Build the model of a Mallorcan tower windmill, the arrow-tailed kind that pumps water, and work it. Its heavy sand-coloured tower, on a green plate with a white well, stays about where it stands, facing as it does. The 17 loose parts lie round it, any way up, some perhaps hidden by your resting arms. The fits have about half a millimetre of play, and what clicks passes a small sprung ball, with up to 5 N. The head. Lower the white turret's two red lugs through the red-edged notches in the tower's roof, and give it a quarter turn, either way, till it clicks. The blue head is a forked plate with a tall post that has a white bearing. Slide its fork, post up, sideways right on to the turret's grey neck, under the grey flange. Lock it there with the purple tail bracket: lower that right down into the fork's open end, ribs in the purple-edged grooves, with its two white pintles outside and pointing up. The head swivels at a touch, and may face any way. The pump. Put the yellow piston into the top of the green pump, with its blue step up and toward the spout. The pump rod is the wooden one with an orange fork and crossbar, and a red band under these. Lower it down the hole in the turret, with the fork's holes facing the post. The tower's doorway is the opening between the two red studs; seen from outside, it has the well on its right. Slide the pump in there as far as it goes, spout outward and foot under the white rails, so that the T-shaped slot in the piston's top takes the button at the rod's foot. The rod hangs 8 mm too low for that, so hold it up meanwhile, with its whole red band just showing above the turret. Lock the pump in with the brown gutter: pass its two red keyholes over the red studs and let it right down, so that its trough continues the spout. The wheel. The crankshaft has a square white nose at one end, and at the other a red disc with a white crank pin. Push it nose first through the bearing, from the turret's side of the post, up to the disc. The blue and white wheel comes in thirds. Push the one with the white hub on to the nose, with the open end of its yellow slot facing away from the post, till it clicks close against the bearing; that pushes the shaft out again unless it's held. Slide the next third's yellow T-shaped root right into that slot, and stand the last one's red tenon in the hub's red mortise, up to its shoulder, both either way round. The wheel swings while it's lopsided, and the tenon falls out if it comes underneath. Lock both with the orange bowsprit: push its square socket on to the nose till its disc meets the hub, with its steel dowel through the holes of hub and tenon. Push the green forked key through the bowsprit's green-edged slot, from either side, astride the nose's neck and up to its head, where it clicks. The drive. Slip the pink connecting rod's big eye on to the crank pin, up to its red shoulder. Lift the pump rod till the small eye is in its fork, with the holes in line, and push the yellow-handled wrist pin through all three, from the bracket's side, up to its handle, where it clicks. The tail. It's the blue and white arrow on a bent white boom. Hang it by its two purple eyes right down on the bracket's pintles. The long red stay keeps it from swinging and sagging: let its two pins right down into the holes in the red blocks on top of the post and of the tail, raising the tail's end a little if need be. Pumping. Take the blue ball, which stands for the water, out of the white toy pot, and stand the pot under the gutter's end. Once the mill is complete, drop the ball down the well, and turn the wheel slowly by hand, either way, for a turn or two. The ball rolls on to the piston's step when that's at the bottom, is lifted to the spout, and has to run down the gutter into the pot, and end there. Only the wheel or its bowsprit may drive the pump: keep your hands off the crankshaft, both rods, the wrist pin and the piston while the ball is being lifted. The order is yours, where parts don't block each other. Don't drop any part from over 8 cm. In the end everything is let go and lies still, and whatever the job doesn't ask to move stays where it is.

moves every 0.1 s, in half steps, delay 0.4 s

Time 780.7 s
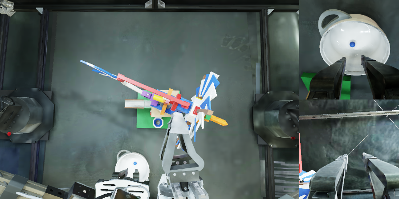C584 R506571254487500599503400500022 L482659206512598514401512495023

L501540513
L497550518502498506500
L496554520504498507500
L497556521502496506500
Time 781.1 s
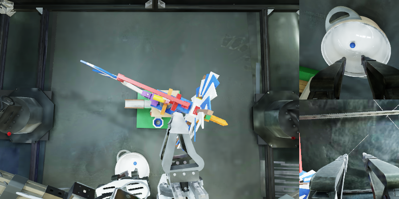C584 R506571254487500599503400500022 L483660206514598512404517476023

L497550518502498506500
L496544517502498506500
L494540518505498506500
L492540518504498507500
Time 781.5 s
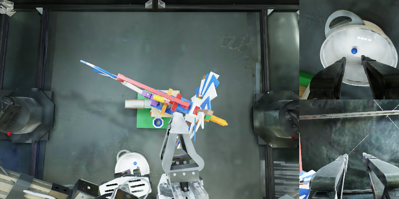C584 R506571254487500599503400500022 L483665206514598512404516476023

L493538517502498506500
L493532517502498506500
L492532518504498505500
L493532517502498506500
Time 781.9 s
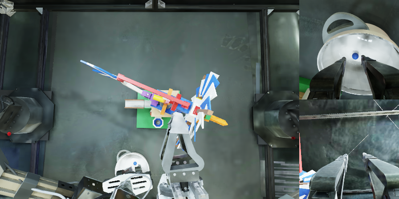C584 R506571254487500599503400500022 L484669207514598512404516476023

L490530516502498506500
L490524516502498506500
L489522518504498507500
L491520514502498506500
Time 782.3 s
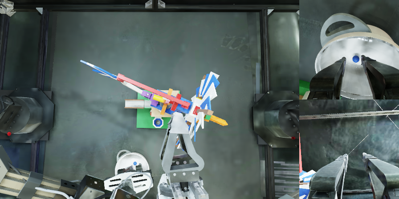C584 R506571254487500599503400500022 L485671207514598512404517476023

L491522514504498507486
L492520512504498505486
L492516512504498505492
L494510508
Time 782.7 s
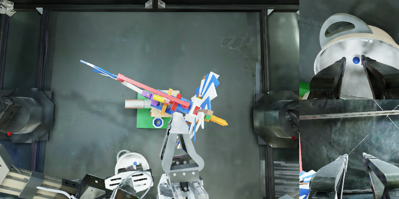C584 R506571254487500599503400500022 L485672207514598512404517476023

L494510508
L495510507
L494508505501498502489
L497508505501500502489
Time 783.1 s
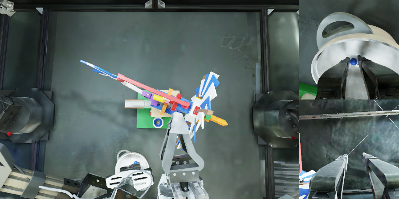C584 R506571254487500599503400500022 L484673208513598512404516475011

L494508505501500502490
L494508505
L495508507
L494510505
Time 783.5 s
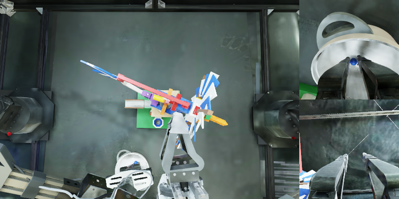C584 R506571254487500599503400500022 L484673208513598512404516475010

L494510505
L494510505
L494508508
L494510505
L495508507
L495508507
L494510505
L492510507
L495508507
L495508507
L495508507
L495508507
L493494504
L491478502
L487456498
L492434491
L497418484
L502412477496502495490
L519424497510506499490
L531436518525508502490
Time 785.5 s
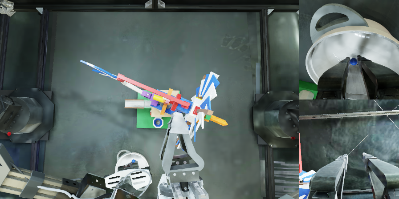C584 R506571254487500599503400500022 L481670210509598515404513474010

L540450537536510505490
L541458544541512507490
L542458545541510507490
L542458548541510507490
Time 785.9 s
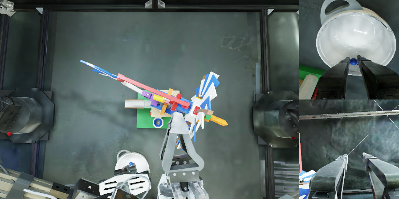C584 R506571254487500599503400500022 L482661211508598519404512476010

L543456550541508507490
L545456551541508507490
L543458553541508507490
L544454554542508506490
